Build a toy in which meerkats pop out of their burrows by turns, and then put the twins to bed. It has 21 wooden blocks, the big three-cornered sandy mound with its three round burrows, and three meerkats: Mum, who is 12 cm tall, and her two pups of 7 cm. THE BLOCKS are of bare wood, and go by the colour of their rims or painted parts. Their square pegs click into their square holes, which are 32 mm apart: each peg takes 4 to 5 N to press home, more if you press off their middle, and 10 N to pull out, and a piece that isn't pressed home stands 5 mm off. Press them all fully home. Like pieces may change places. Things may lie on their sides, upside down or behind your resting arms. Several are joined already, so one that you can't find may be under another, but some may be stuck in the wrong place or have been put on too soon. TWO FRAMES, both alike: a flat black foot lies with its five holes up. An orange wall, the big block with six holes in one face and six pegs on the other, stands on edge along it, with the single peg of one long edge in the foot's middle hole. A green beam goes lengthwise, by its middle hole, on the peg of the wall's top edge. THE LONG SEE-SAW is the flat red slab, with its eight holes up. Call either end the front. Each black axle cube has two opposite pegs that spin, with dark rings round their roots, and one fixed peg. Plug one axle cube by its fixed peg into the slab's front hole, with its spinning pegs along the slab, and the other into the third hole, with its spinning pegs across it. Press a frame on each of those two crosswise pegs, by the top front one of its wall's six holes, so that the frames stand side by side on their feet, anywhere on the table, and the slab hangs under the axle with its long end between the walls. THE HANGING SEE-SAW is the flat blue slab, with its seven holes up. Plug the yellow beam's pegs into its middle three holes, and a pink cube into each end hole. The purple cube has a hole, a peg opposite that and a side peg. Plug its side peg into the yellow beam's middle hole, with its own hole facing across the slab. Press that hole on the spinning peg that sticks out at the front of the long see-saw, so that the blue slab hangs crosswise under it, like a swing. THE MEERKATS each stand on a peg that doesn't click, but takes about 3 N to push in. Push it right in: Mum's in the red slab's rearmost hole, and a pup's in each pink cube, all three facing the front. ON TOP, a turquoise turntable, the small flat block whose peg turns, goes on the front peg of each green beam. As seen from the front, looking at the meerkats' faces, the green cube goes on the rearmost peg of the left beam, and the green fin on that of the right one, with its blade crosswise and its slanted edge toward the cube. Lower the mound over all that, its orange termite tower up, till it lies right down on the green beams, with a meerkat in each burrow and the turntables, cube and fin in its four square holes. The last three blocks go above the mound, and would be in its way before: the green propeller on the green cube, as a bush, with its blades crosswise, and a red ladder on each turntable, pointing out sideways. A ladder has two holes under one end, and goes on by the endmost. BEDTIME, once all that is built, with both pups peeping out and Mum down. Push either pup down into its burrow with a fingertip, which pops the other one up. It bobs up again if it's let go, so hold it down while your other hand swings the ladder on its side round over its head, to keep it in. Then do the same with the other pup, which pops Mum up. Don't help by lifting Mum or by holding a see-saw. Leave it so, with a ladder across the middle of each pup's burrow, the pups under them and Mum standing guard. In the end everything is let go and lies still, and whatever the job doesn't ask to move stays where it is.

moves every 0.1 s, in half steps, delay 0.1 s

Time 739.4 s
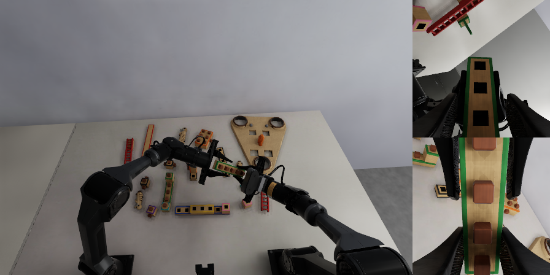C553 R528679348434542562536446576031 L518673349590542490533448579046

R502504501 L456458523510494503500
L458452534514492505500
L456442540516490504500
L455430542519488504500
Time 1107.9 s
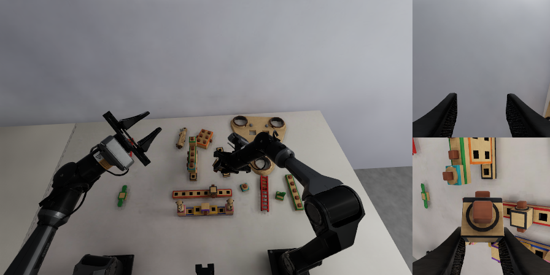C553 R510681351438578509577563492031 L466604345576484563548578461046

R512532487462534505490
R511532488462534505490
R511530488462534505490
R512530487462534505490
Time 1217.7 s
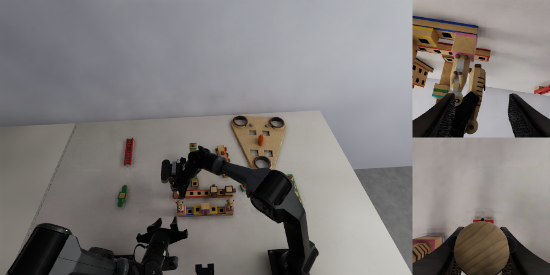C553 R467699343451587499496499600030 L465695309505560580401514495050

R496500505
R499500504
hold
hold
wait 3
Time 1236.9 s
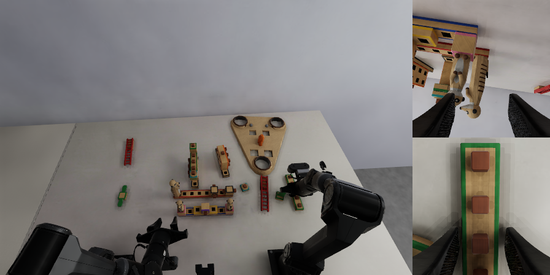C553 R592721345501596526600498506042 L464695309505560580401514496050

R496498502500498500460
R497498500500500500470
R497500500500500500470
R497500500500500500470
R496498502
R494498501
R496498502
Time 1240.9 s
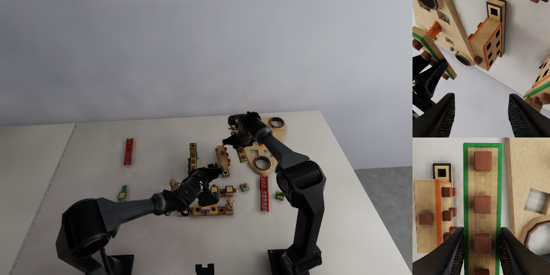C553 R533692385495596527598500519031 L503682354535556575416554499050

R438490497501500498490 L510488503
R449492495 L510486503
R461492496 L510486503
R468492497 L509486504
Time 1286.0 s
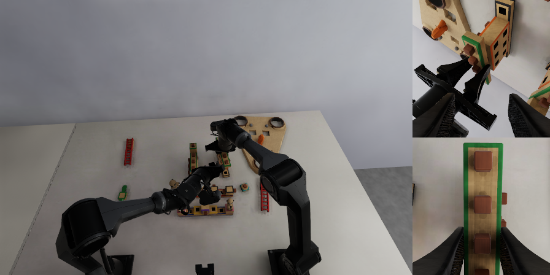C553 R516698383495596526598500520031 L504681355537555575417556499050

R499488502 L498508499
R498488499 L500508497
R498488499 L500508497
R500492497 L498508499
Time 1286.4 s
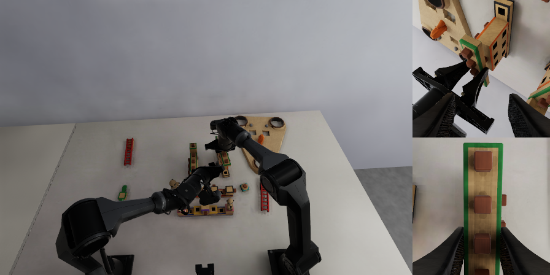C553 R516697384495596526598499520031 L504681355537555575417556499050

R500494497 L498508499
R500494497 L498508499
R500494497 L498508499
R500494497 L498508499
R498494499 L498508499
R500494500 L498508499
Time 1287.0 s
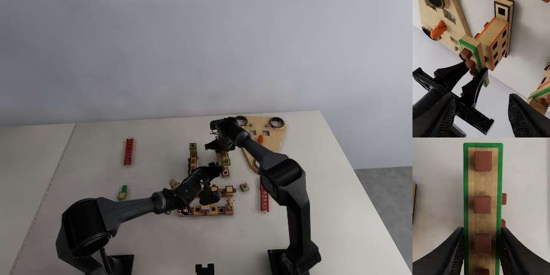C553 R516697383496597526598499520031 L504681355537555575417556499050

R499496502 L497508500
R499496502 L497508500
R499496502 L497506500
R499496502 L498506499
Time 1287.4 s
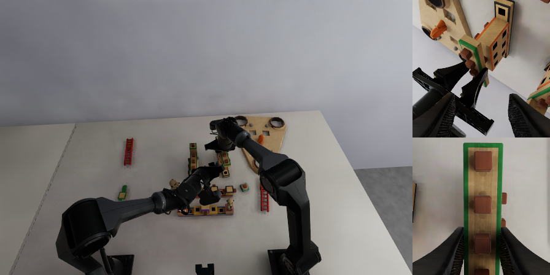C553 R516697383496597526598499520031 L504681355537555575418557498050

R500496503 L498506499
R500494500 L498506499
R500494497500502500490 L497506500
R500496497 L497506500
R500496497 L497506500
R500496500 L498506499
R500496500 L498506499
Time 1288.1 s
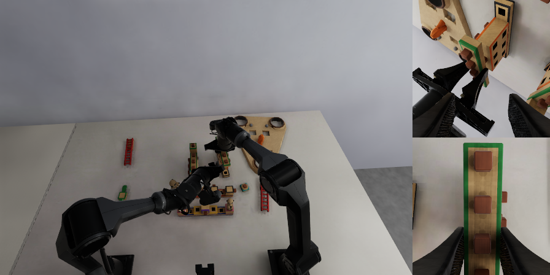C553 R515697383496597526598499519031 L504681355537555575418557498050

R500496500 L497506500
R500496500 L497506500
R500496500 L497506500
R500496500 L498506499
R500496500 L498506499
R500496500 L497504500
L497504500
L497504500
L497504500
L497504500
L498506499
R502504501 L498504499
R504508501 L498504499
R504510501
R504514501
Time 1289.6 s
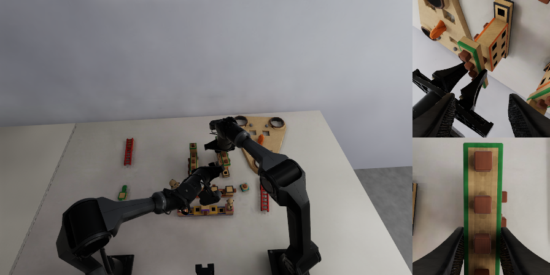C553 R515696383496597526598499519031 L504681355537556575418557498050

R505516504 L497504500
R503516507 L497504500
R503514507
R501512506
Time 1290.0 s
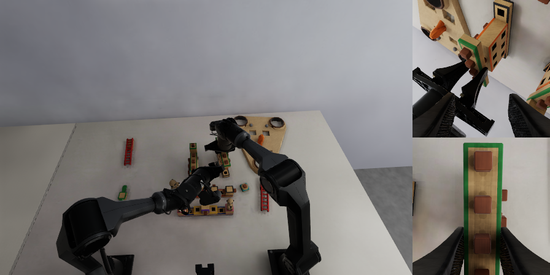C553 R516697382496597525598498519031 L504681355537556575418557498050

R502512504
R502512504
R502512504
R502512504
R502512504
R502510504
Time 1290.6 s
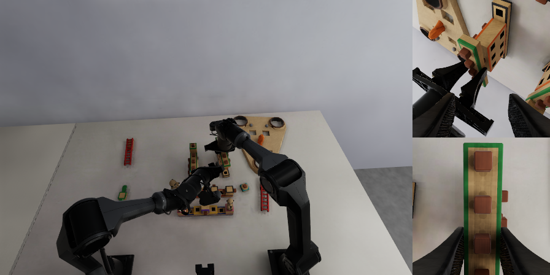C553 R515698382496597526598499520031 L504682355536556575417556498050

R502510504
R502510504
R502508504
R502510504
R502510504
R502508504
R502510504
R502510504
R502510504
R502508504
R502508504
R503508502
R503510502
R503510502
R503510502
R503508502
R503508502
R503508502
R502508501
R502506501
R502506501
R502506501
R502506501
R502506501
R502506501
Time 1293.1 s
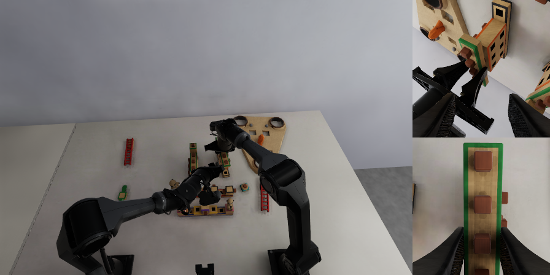C553 R515698383496596526598499519031 L504682355536556575417556498050

hold
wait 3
R502504494497500500490
R504506488496500499490
R504506488
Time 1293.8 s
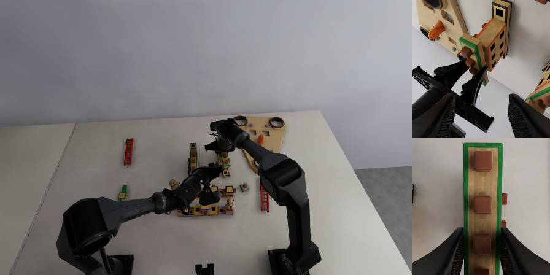C553 R516699383496596526598499519031 L504682355536556575417556498050

R503504485
R502500487
R501496491
R502496494
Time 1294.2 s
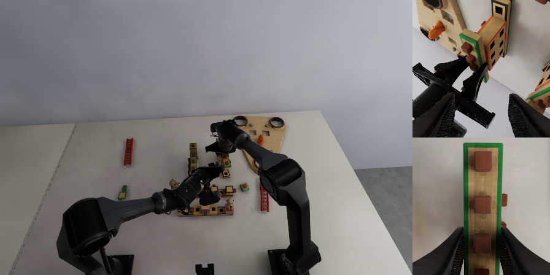C553 R516700382497597525598498519031 L504682355536556575417556498050

R501496496
R500496497
R500498497
R498498499
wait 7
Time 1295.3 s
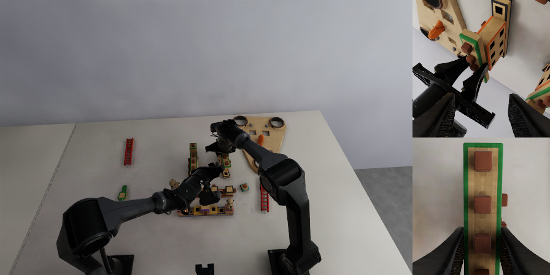C553 R516700382497597525598499519031 L504682355536556575417556498050

hold
R500508493497502498490
R503518485
R506530477491502496490
R511544471486502495490
R513548468485502494490
R511550464483502493490
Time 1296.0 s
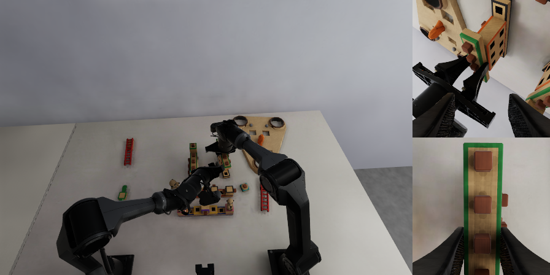C553 R516700382496597525598499519031 L504682355536556575417556498050

R511546468483502493490
R511544468483502493490
R505518486495502496490
R499494502504502501490
hold
R501502496
R501502496
hold
R501502496
R501502496
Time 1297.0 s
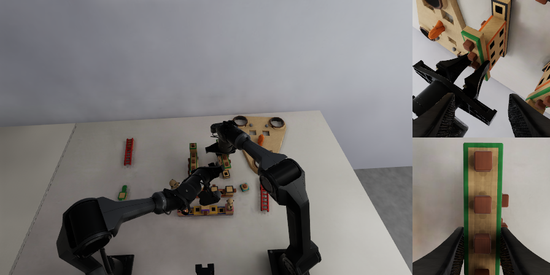C553 R516701382496597525598499519031 L504682355536556575417556498050

hold
hold
hold
hold
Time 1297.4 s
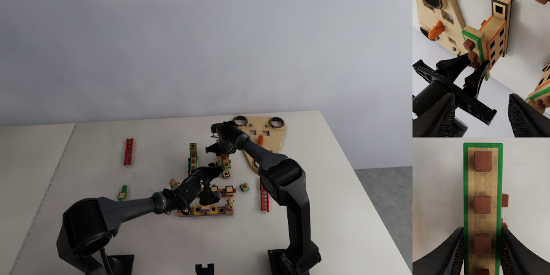C553 R516701382496597525598499518031 L504682355536556575417556498050

hold
R501500498498498499520
R501500498498498499520
R501500498498498499516
hold
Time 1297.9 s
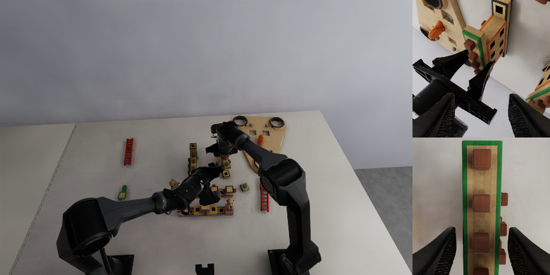C553 R517701382497597525598499518048 L504682355536556575417556498050

hold
hold
hold
R498498503
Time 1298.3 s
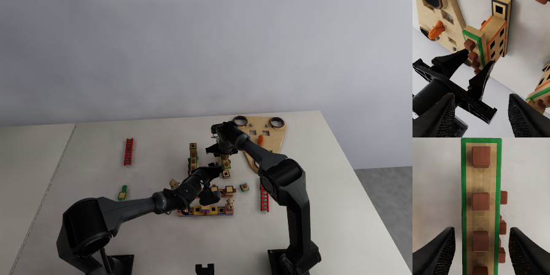C553 R517702381497597524598498518050 L504682355536556575417556498050

R498498503
hold
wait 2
R497484500
R498468499503500502500
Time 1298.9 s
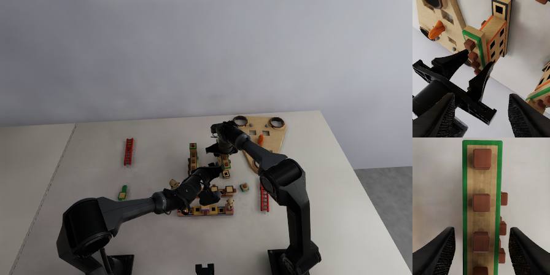C553 R517701382497597525598498519050 L504682355536556575417556498050

R503450492
R504434488
R521420488505506504500
R536416491506510505500
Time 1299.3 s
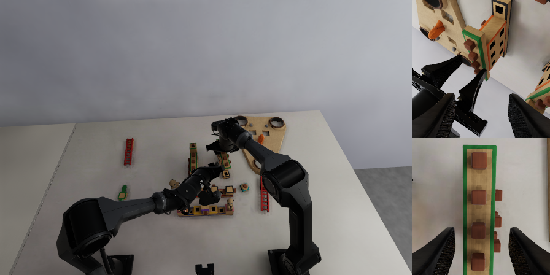C553 R518695381497597525598498519050 L504682355536556575417556498050

R540424492507510507500
R553432494507514507500 L501484508502494497500
R562438493507516507500 L501470516503490492500
R567440489508516506500 L502458521504486491500
